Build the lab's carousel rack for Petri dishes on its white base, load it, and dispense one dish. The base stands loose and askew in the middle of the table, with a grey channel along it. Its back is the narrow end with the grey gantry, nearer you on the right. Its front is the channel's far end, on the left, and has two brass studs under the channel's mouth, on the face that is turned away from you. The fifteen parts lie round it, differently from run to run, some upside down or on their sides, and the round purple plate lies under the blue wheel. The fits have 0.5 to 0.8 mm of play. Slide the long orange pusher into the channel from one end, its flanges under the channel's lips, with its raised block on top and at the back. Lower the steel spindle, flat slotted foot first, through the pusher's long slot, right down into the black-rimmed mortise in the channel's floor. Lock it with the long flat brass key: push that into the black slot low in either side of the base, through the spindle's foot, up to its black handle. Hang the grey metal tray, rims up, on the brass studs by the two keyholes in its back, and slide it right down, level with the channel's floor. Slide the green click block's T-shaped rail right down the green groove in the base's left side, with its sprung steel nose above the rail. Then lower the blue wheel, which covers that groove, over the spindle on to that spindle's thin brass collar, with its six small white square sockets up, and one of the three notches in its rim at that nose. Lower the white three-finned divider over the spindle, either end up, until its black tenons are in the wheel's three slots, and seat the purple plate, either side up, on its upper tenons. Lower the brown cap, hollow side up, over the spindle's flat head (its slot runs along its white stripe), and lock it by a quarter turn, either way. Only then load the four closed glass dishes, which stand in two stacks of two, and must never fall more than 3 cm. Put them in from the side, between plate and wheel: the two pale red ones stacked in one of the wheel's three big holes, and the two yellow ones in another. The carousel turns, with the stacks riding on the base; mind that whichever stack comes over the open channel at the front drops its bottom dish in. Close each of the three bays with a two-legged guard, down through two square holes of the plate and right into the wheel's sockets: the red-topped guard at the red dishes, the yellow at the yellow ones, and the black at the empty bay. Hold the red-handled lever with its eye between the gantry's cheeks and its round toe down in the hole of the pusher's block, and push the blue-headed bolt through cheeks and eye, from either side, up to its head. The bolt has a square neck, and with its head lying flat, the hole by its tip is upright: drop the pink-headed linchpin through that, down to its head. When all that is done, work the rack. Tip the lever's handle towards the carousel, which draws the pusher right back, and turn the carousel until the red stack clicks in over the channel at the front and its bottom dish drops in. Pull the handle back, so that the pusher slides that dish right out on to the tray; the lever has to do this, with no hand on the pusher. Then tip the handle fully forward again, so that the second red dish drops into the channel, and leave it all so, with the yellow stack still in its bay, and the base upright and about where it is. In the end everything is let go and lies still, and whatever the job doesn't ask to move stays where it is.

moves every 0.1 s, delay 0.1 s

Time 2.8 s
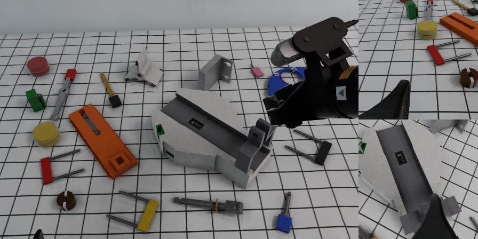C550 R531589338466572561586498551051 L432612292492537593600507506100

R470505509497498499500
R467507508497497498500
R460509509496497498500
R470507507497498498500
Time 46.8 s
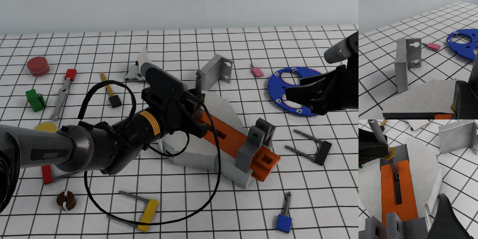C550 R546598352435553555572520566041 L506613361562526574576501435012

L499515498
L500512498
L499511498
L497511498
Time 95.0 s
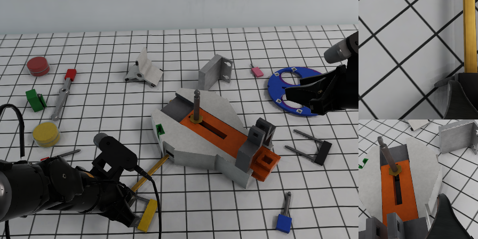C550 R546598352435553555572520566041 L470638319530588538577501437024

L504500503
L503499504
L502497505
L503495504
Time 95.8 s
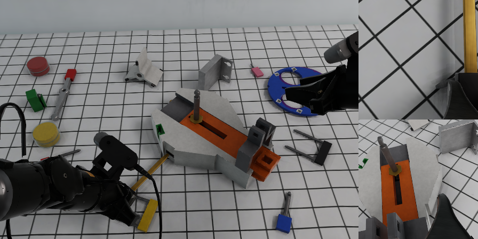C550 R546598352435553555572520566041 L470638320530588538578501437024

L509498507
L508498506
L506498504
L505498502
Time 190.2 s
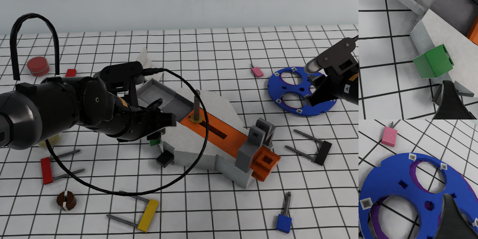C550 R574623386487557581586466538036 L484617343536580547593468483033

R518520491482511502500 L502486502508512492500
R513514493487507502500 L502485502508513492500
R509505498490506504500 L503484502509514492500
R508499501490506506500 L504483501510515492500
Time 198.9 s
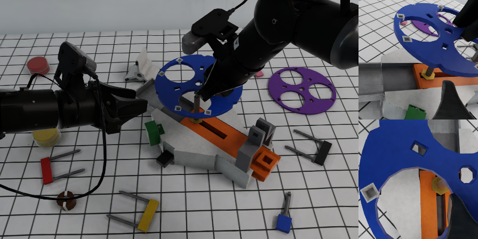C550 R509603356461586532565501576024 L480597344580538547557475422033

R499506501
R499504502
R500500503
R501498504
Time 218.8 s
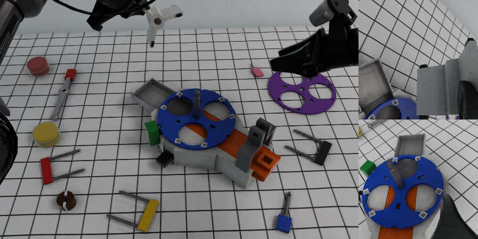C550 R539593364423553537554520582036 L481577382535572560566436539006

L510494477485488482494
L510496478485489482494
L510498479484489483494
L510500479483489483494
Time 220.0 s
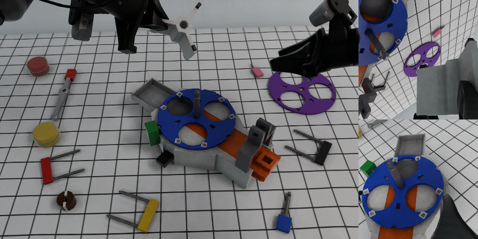C550 R539593364423553537554520582036 L491577366552574542505449586006

L508509484480489486494
L509509485481489486494
L509511485480488487494
L508513485480488487494
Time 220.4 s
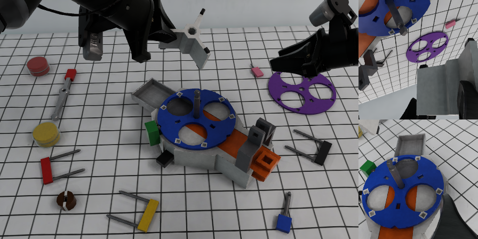C550 R539593364423553537554520582036 L494580362557574535490464593006

L508516487480488487494
L508519488480488487494
L506521491484489489494
L504521494487491491494
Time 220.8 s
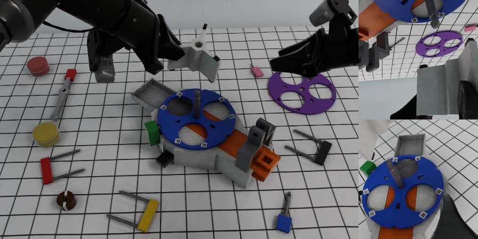C550 R539593364423553537554520582036 L497587358563573525474489596006

L502518496491493493494
L501515497493494495494
L500509498496496496494
L499507499497497497494
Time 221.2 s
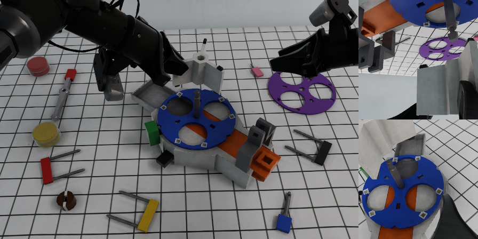C550 R539593364423553537554520582036 L498592357565572524469497595006

L499507499498498498494
L498508499498498498494
L498509499
L498509498
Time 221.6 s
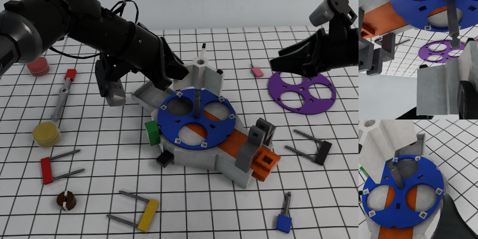C550 R539593364423553537554520582036 L498594356565572524466500594006

L498508499
L498506499
L498503499
L498502499
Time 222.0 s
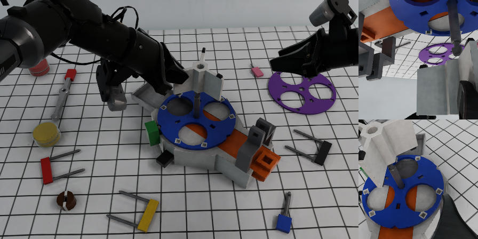C550 R539593364423553537554520582036 L498596356565572524466500594006

L498501499
L498501499
L498501499
hold
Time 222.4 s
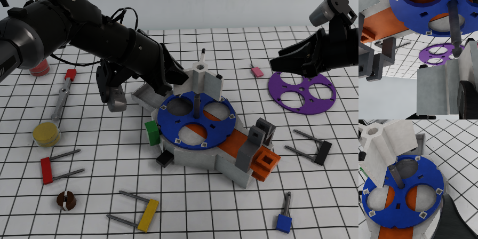C550 R539593364423553537554520582036 L498597356566572524466500594006

hold
hold
hold
hold
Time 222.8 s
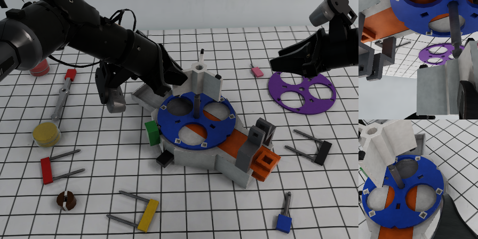C550 R539593364423553537554520582036 L498597356566571524466501594006

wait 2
L500503501500500500504
L500505502
L500505502
L500504501
L500506501
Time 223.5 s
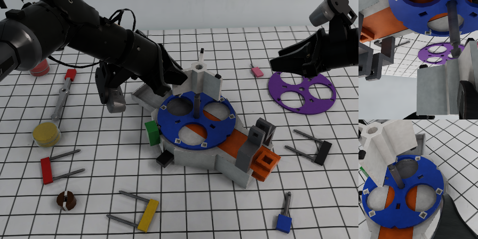C550 R539593364423553537554520582036 L498597356566571524466500594006

L500507501
L500508501
L500509501
L500511500
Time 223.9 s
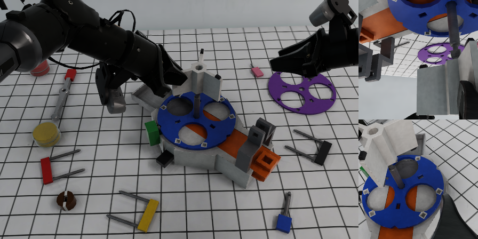C550 R539593364423553537554520582036 L498597356566571525466500594006

L500512500
L500514501
L500516501
L501514501
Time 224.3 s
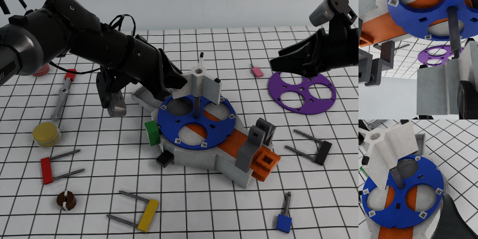C550 R539593364423553537554520582036 L497600356566571525466500594006

L502511500
L501507500
L500506499
L499506500
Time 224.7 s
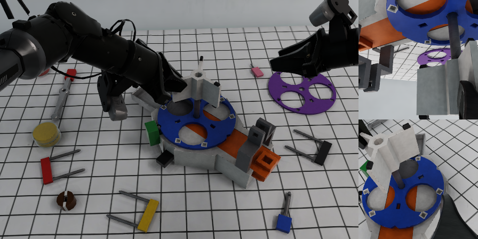C550 R539593364423553537554520582036 L497601356566571525465500594006

L499506501
L501505502
L503505502
L502508501
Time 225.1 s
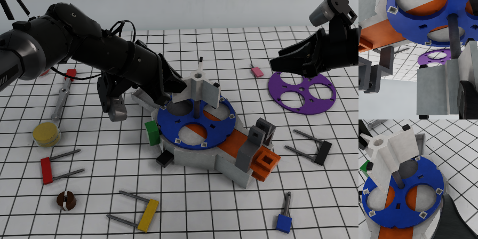C550 R539593364423553537554520582036 L497602356566571524466500594006

L501510501
L500511501
L501511500
L501509500
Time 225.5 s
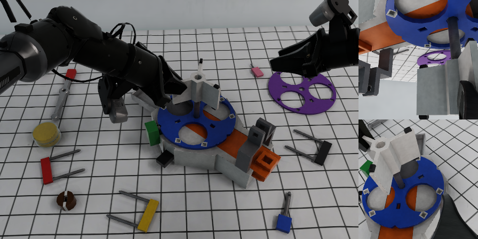C550 R539593364423553537554520582036 L497604356567570525465500594006

L501507500
L501505500
L501505500
L500505500
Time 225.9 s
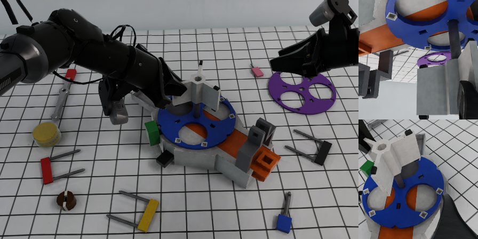C550 R539593364423553537554520582036 L497604357566571525465500594006

L500503500
hold
hold
hold
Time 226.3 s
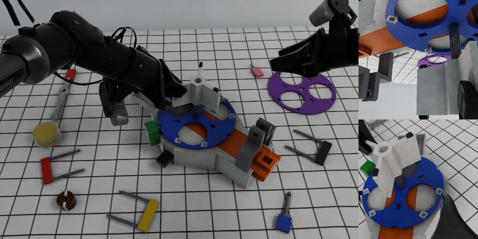C550 R539593364423553537554520582036 L497605357566571524465501594006

L500508500
L500515500500501500500
L500521500
L500521500
L500515500
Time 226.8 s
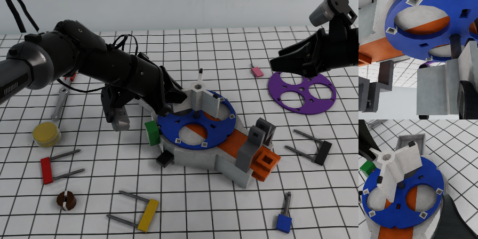C550 R539593364423553537554520582036 L497611356566571523466501594006

L500512500
L501509500
L501509500499500499500
L501506500
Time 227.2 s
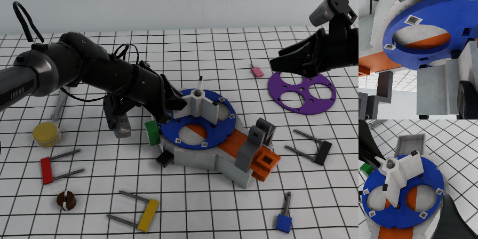C550 R539593364423553537554520582036 L498615356566571523466501594006

L501506499
L501505499
L500506499
L500507499
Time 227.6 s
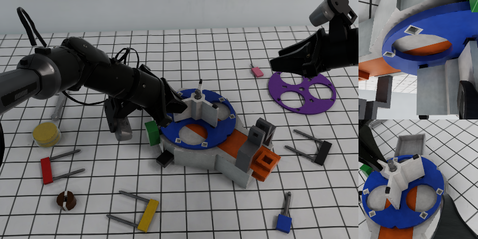C550 R539593364423553537554520582036 L498617356567571523466501594006

L501505499
L501503500
L500503500
L500503500
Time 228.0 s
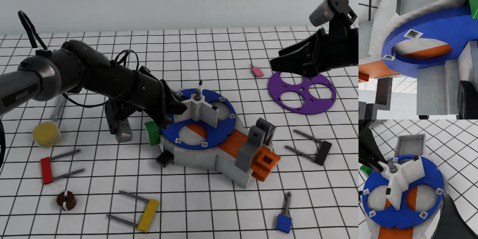C550 R539593364423553537554520582036 L497617356567570523466501594006

L500503500
L500503500
L500502500
L500502500
L500502500
L500502500
L500502500
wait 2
L499502500500500500514
L499501500500500500512
L500500500500500500508
L501495498
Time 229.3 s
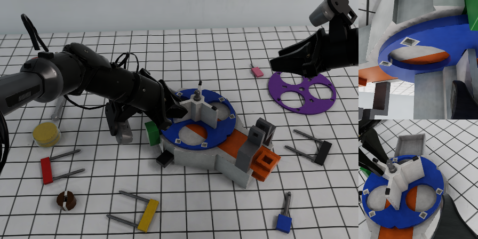C550 R539593364423553537554520582036 L497619357566571524465501594017

L501495498
L500495498
R504503504500504499500 L491486495
R508505509501508499500 L483478492
R514505512502515498500 L478472490503504502500
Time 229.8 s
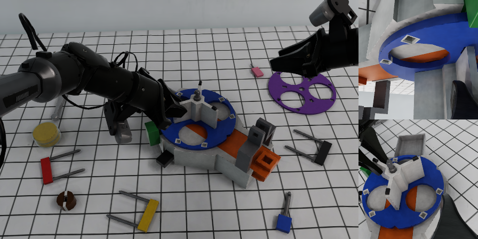C550 R540593365424553538555520581036 L496616356567570524465501594017

R517504512503520498500 L476471488507508504500
R524511511502522497500 L483475488511512506500
R528519511500522497500 L489480488514515507500
R521518508499516498500 L494489491511512505500
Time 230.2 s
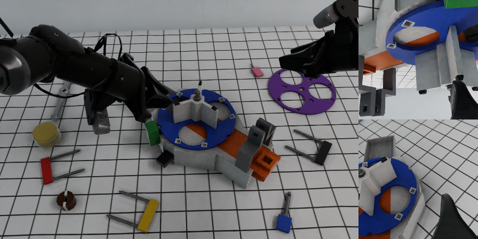C550 R547597369437554555572515568036 L489607354566570526474490596017

R520523507497513497505 L497493492510511505500
R522526507497511496505 L498494493510511505500
R525533508496512496500 L499493493511512506500
R530539509495513495500 L499492493512512506500
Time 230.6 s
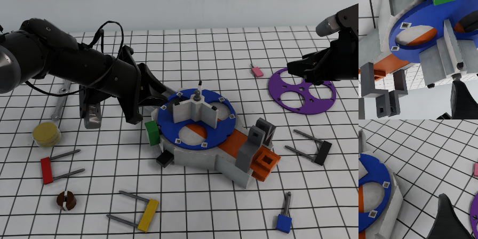C550 R552602371445557561579514559040 L489604352566571526484479596017

R533540510495512493500 L499492493513512506500
R533538509495511493500 L499493493512512506500
R534537509496510492500 L500493494513513506500
R534538508496510491500 L500493494513513506500
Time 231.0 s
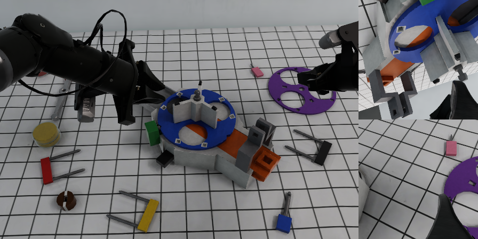C550 R562612375456562565587511548040 L488602351565571528496466594017

R532537507496509491500 L501494494513513506500
R531538508496509492500 L501493494515514507500
R529537509496508492500 L501492494516515508500
R521527507497505494500 L501494495513512506500
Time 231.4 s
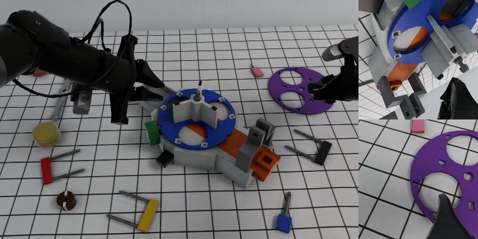C550 R571623378468568566592505539040 L488599350564570530510453588017

R512520509499504496500 L500494495513512507500
R506517511499502496500 L500494495515514507500
R504513509500501497500 L499492495518516509500
R501508505 L499491496520516509500
